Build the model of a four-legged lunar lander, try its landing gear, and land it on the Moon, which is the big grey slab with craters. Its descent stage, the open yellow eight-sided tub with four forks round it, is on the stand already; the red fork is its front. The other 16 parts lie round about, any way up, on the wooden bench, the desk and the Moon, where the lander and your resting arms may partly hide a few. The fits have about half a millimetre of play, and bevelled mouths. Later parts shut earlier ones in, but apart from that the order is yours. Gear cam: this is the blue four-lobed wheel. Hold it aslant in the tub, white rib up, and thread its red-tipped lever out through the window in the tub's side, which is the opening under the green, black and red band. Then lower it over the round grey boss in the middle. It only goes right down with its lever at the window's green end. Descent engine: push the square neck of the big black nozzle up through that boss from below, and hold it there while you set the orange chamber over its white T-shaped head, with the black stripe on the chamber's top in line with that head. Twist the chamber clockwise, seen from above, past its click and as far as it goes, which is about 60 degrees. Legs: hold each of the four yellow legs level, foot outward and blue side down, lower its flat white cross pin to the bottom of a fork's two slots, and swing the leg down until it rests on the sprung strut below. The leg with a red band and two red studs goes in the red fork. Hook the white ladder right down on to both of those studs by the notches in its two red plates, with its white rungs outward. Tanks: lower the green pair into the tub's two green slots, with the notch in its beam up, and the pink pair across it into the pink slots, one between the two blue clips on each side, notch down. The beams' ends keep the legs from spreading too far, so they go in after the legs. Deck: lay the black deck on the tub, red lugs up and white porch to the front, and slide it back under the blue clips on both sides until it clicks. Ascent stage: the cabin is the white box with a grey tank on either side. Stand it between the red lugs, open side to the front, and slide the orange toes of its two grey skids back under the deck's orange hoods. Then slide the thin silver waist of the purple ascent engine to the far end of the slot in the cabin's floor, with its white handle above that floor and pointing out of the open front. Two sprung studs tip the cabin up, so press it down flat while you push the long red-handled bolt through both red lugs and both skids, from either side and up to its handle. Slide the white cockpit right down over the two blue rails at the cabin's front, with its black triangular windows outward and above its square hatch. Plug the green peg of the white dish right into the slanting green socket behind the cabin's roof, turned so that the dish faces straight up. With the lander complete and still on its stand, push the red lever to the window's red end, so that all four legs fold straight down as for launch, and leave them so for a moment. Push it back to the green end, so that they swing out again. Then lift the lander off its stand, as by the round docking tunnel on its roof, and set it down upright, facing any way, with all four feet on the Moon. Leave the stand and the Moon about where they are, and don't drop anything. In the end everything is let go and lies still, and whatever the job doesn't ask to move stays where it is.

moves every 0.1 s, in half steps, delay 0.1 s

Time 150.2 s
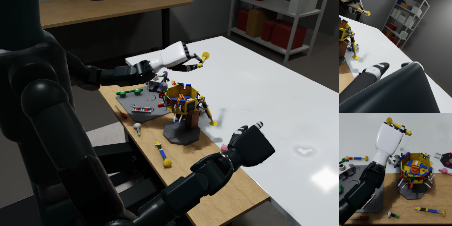C536 R559618399531507595583450477022e474639331 L531620497598522501522402497011e418640505

L467544508502494498496e461546451
L466540505500494496496
L468540504502494498496
L472534504e471528464
